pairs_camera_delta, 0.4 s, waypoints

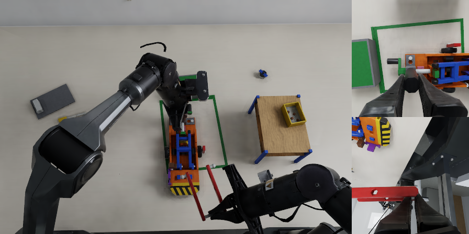R 87 205 629, -71 42 56, 34 91 -26, 6. L 19 -17 828, 26 38 89, 4 91 -41, 22. Camera 850, 0 -41 -91

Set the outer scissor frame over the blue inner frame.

R: position x=+18 y=+32 z=+34 rotation rx=-7.7 ry=+7.8 rz=-1.8 grip=-6 | L: position x=+0 y=+0 z=+0 grip=-22
